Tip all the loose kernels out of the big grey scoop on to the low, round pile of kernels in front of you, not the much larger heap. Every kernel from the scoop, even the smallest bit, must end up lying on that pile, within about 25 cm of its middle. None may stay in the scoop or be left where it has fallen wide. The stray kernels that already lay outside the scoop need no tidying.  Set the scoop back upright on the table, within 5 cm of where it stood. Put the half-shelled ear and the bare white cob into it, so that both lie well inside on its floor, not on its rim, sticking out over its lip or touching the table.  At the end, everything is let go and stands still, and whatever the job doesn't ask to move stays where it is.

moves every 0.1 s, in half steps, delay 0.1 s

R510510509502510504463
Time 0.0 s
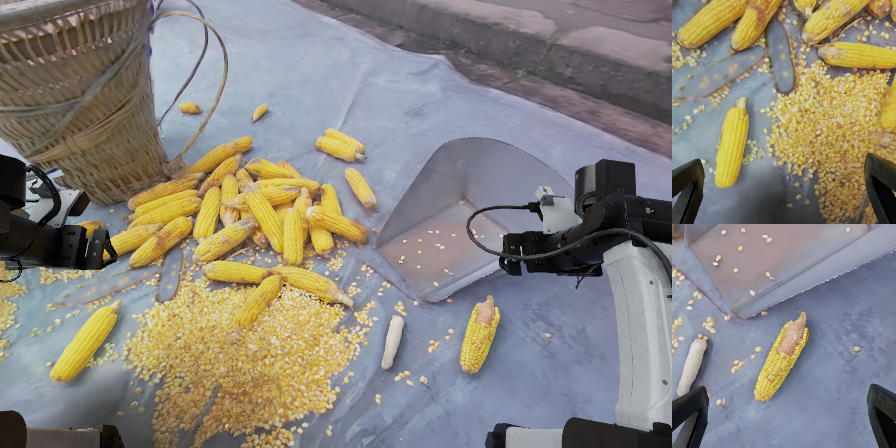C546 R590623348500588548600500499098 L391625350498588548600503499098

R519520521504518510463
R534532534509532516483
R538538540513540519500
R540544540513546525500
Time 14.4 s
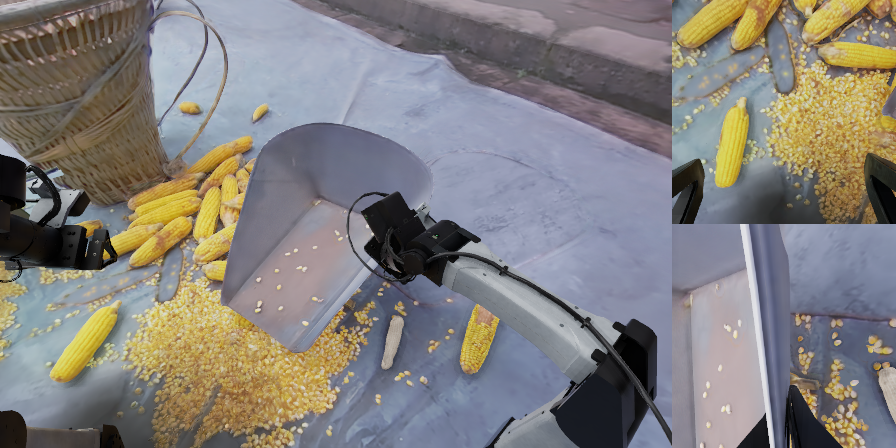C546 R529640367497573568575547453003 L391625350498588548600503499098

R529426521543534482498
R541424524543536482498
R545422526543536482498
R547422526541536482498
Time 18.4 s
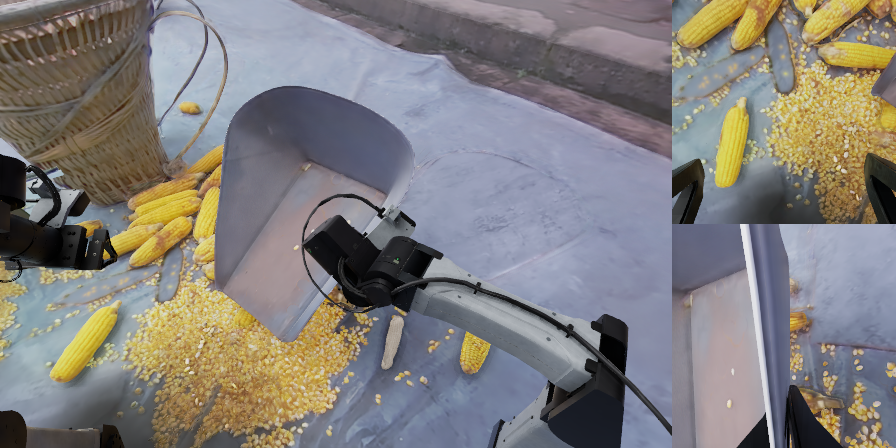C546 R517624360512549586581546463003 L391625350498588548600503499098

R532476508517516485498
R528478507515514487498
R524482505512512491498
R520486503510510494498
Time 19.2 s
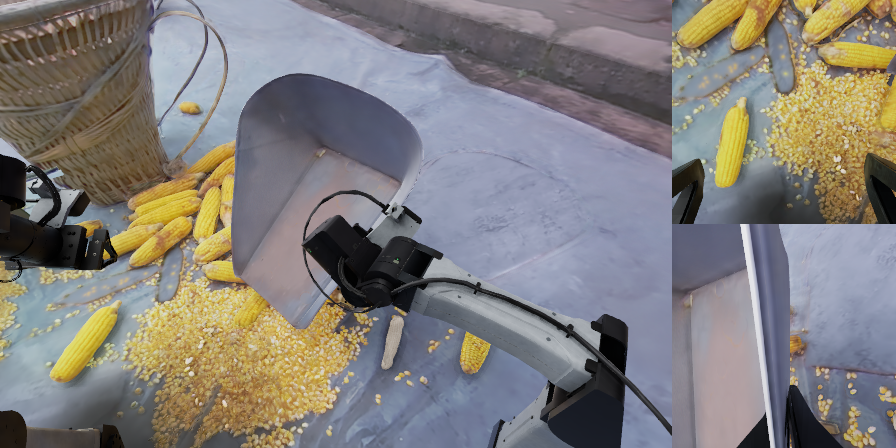C546 R521621361520541589581544462003 L391625350498588548600503499098

hold
R502504498
hold
hold
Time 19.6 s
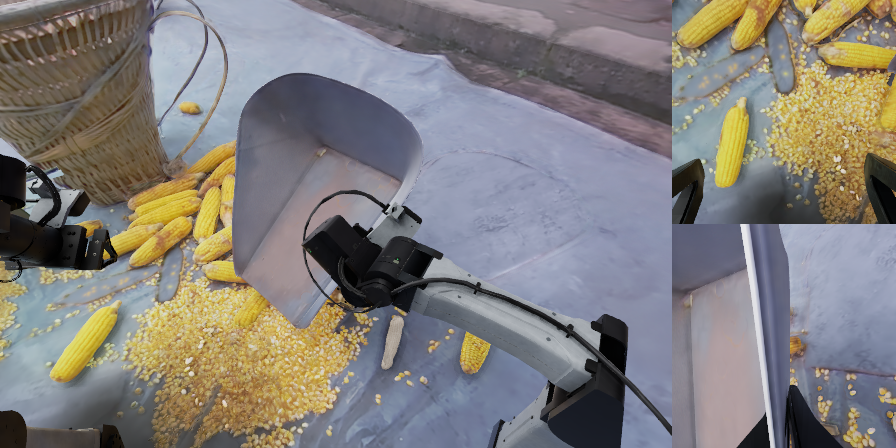C546 R521621361520540589581544462003 L391625350498588548600503499098

hold
hold
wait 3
R530502504498502504498
R557502509494504506498
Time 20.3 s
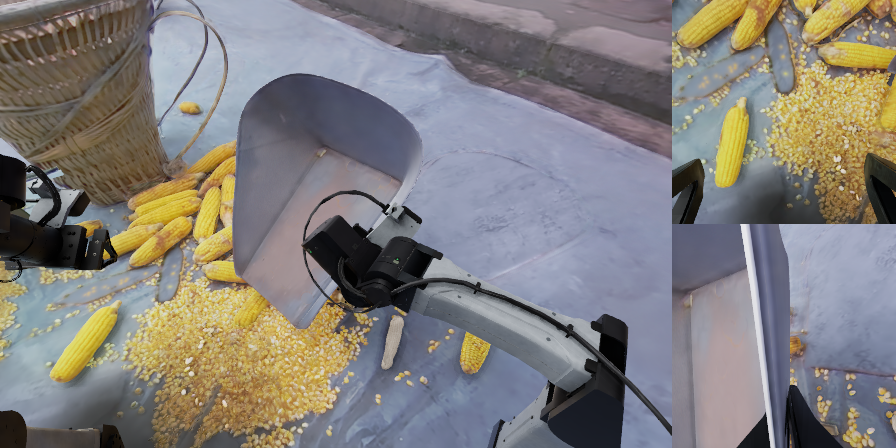C546 R521621360521541589582543461003 L391625350498588548600503499098

R579498514493504510498
R591490517495506512498
R589488518497504514498
R581488516495502514498
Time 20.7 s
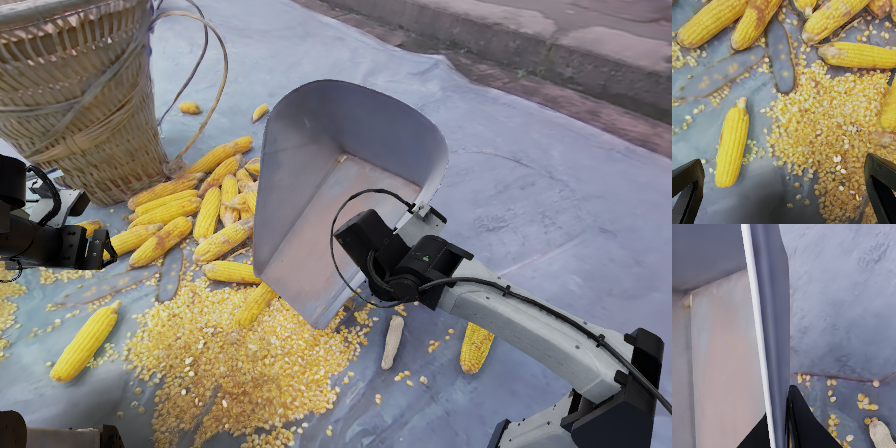C546 R534623362524545586579543456003 L391625350498588548600503499098

R573496514491498514498
R565504515489494515498
R559512517487490517498
R555514519485488517498
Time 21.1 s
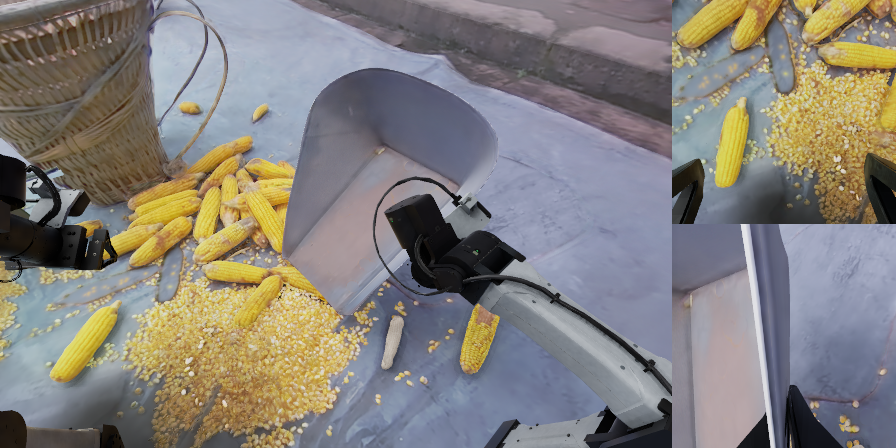C546 R552620364529547583572546449003 L391625350498588548600503499098

R549514520487484519498
R547512520487482521498
R543512522489480523498
R537510524491480524498
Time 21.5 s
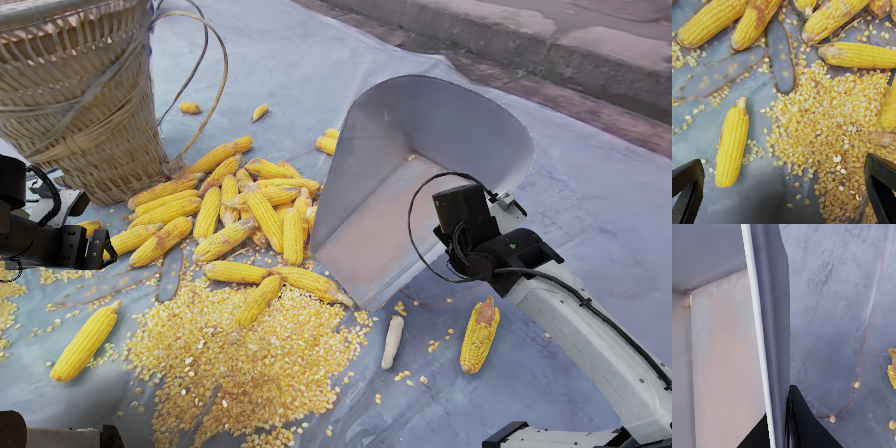C546 R568622366533553578567545441003 L391625350498588548600503499098

R533512528491478526498
R530512531493474528498
R524512535493472528498
R520514539496470530498
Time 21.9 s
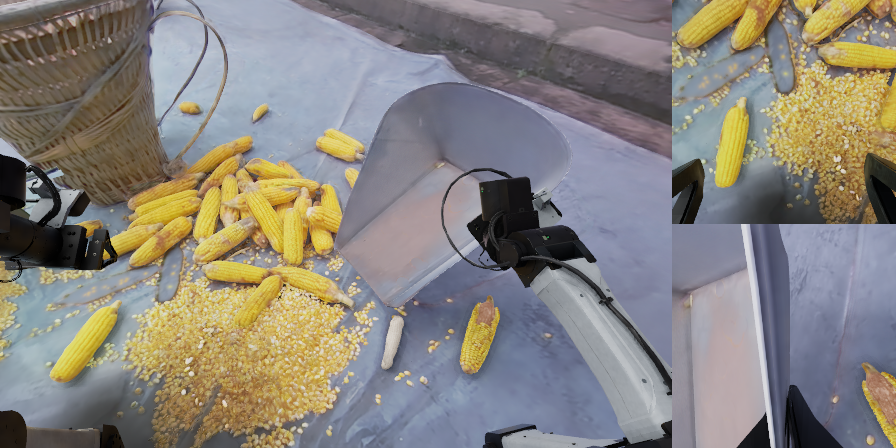C546 R584625368537559572560544434003 L391625350498588548600503499098

R516516545498468530498
R513518555498466532498
R511522564498464534498
R509520568498462534498
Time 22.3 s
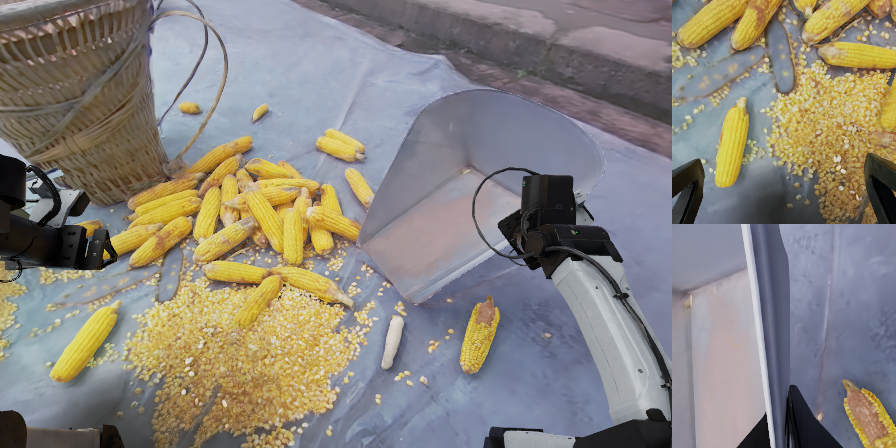C546 R599628368538564567553544428003 L391625350498588548600503499098

R508510572502460534498
R506494574510460536498
R506484578514460537498
R504484580516460539498
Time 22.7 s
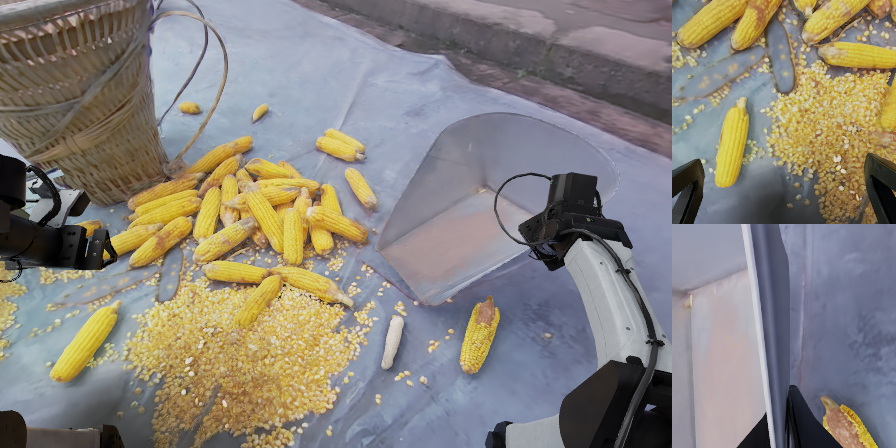C546 R613636371538572558547540421003 L391625350498588548600503499098

R504494580516460539498
R502508578516458539498
R498516578516458539498
R490528579516456537498
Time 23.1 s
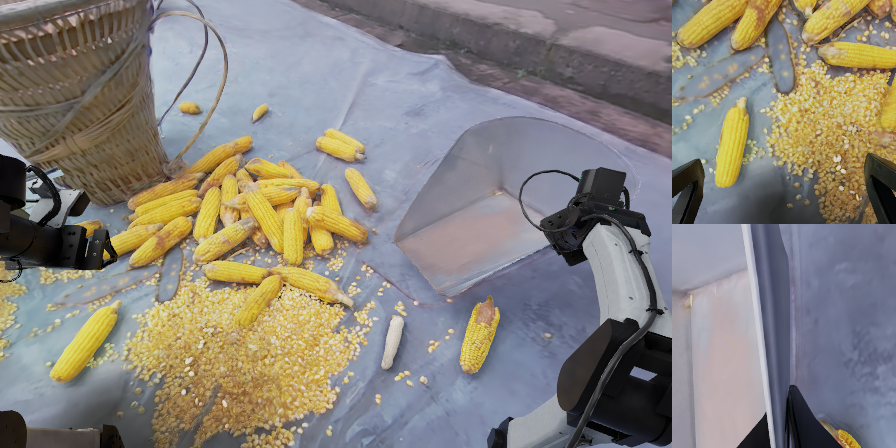C546 R626640375536576554540540418003 L391625350498588548600503499098

R482534581520456537498
R476534581524454537498
R460542578526454535498
R447556571526454535498
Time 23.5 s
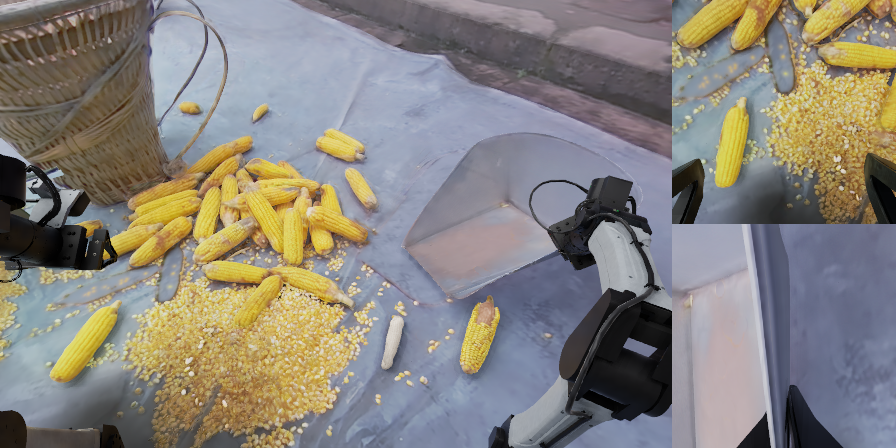C546 R635649378535578551537538416003 L391625350498588548600503499098

R435574561522454537498
R426590550516454539498
R422592544512454539498
R422580542512454539498
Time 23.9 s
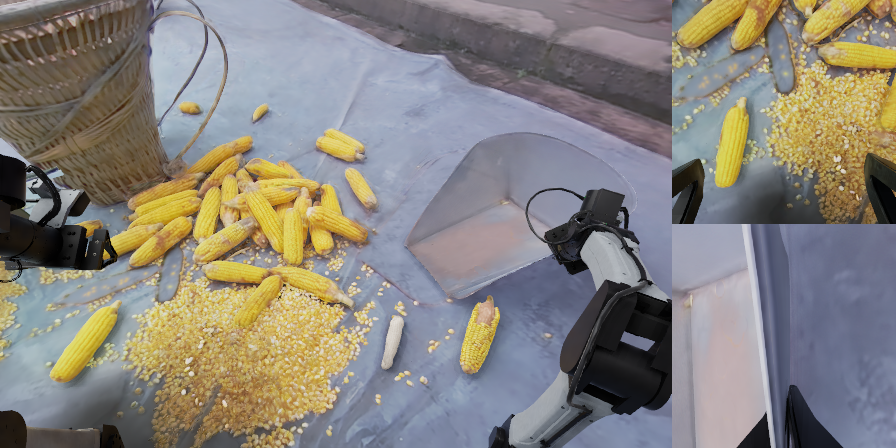C546 R637658382535576555538542418003 L391625350498588548600503499098

R426564542514454533498
R430552540511454529498
R432552535505456526498
R434554533503456522498
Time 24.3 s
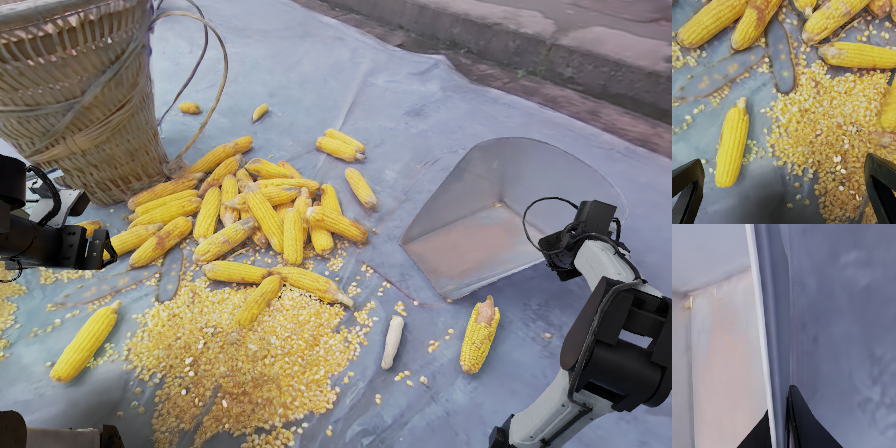C546 R636663383532575558536546419003 L391625350498588548600503499098

R437556531501458518498
R437556529501458518498
R437558529499458514498
R437560529497458512498
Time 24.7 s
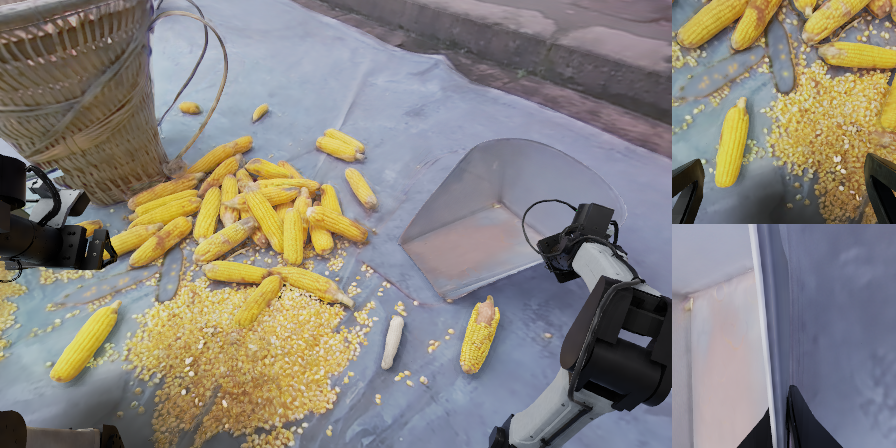C546 R636665383533574558535547419003 L391625350498588548600503499098

R437562527495458510498
R437562527493456510498
R437560525493456512498
R437558525493454514498
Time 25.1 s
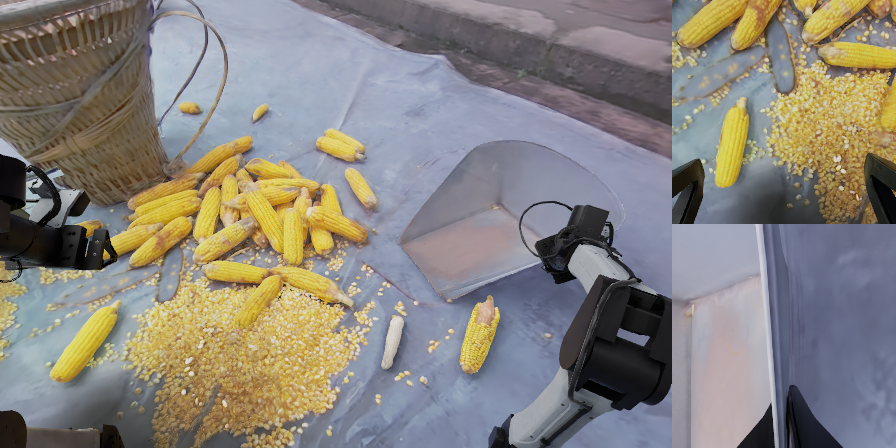C546 R636666383536573558534547419003 L391625350498588548600503499098

R435556525493452514498
R435556525493452514498
R435554525493452514498
R435550523493452514498
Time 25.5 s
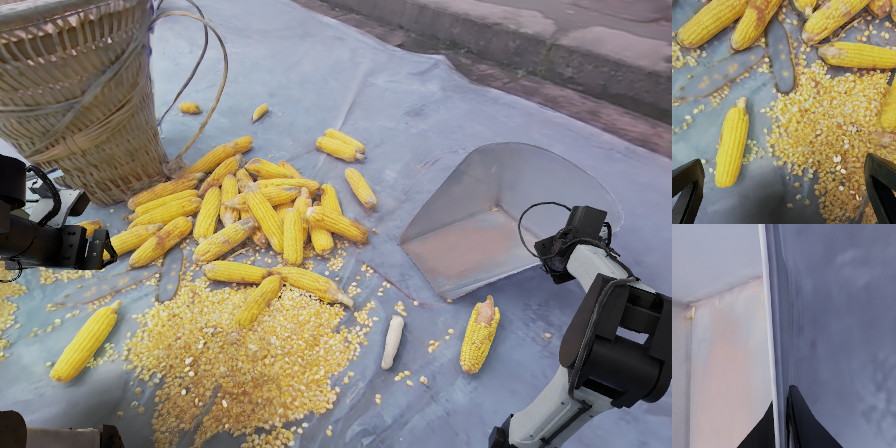C546 R636667384536574557534547418003 L391625350498588548600503499098

R437540519495454514498
R439536515495456514498
R439532513497458514498
R440530511497462514498
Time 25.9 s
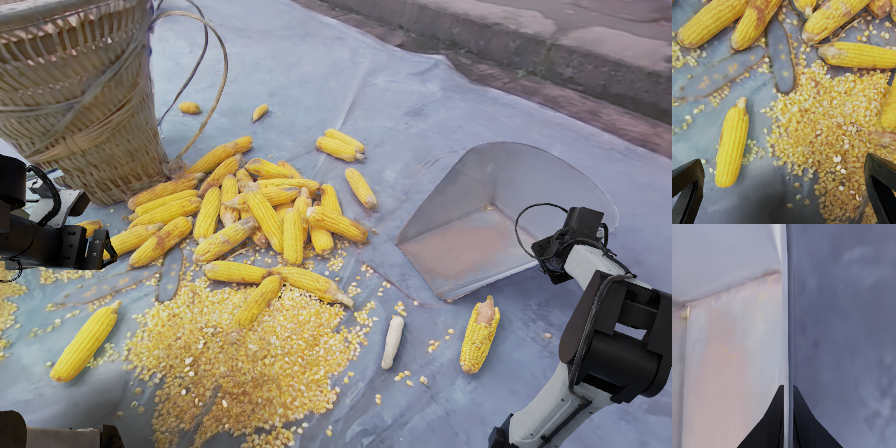C546 R635669385534574558538546420003 L391625350498588548600503499098

R444528509497466514498
R452524508497470514498
R460520506499476514498
R466514504499482512498
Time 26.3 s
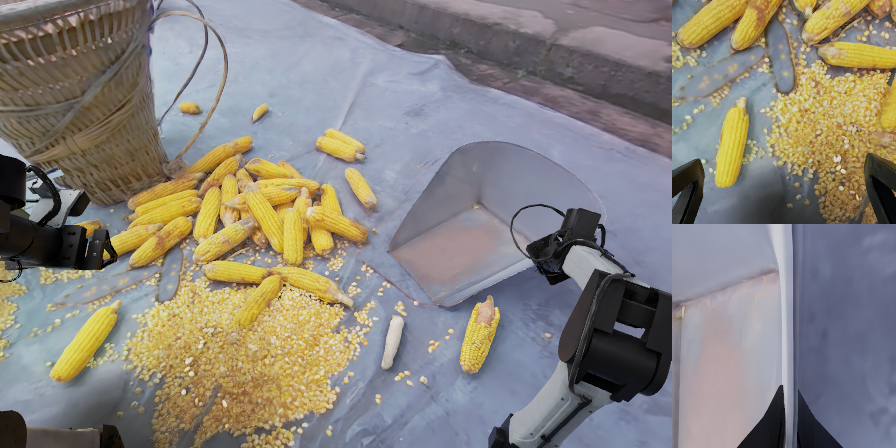C546 R632670386528575560545546423003 L391625350498588548600503499098

R474512501499488512498
R478510499499492510498
R482508501500494510498
R486508501500496508498
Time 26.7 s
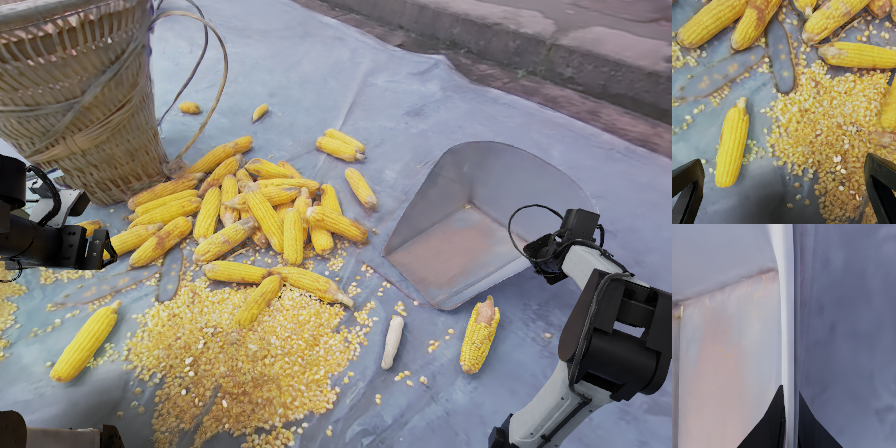C546 R630671387524575562548546425003 L391625350498588548600503499098

R490506500500498508498
R494504500
R496502498
hold
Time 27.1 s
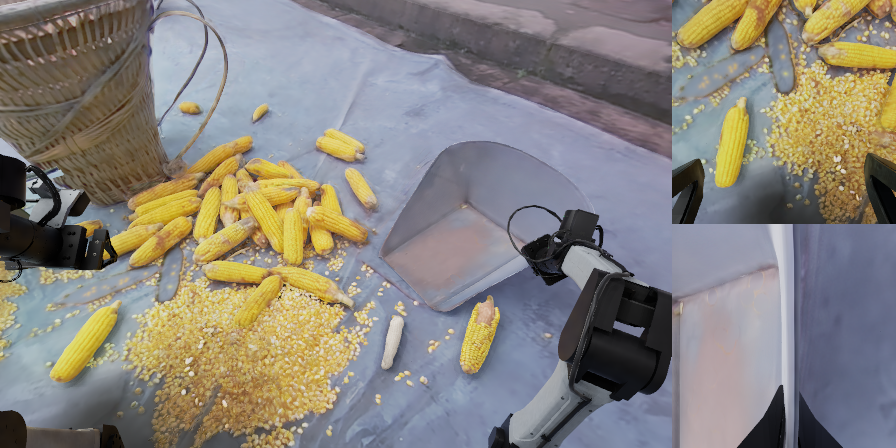C546 R629672387520576562549547427003 L391625350498588548600503499098

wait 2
R497484486500502502540
R493466472500502502540
R500428456506508496540
R517380447513514485540
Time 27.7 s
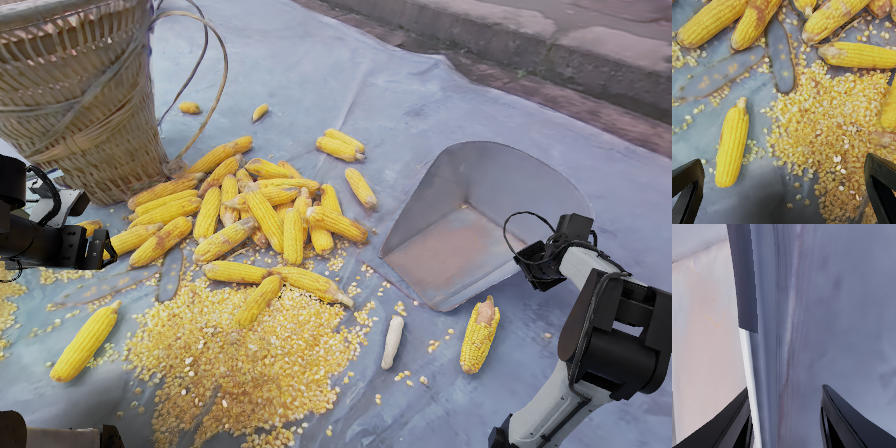C546 R623675383510581557549546426046 L391625350498588548600503499098

R515362435513512479537
R510372425509508476517
R500414428501502472500
R495446434496498468500
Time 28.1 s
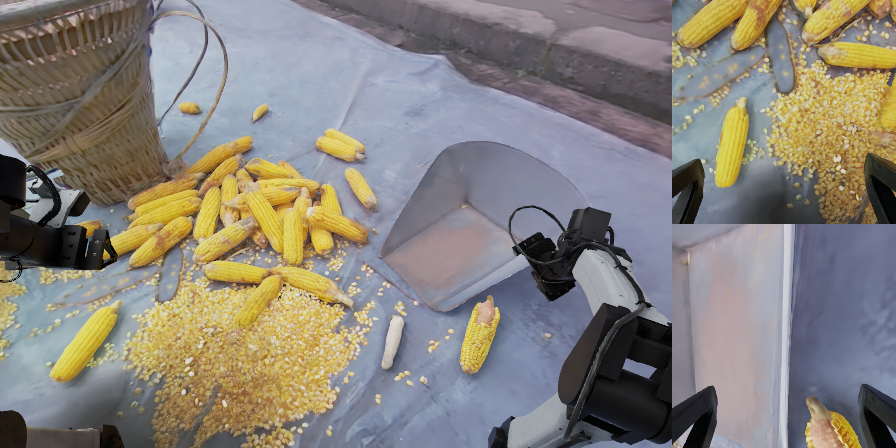C546 R616660372508581558552547428087 L391625350498588548600503499098

R495466444494498466500
R493474444492496464500
R495472440490496462500
R501472446492498462500
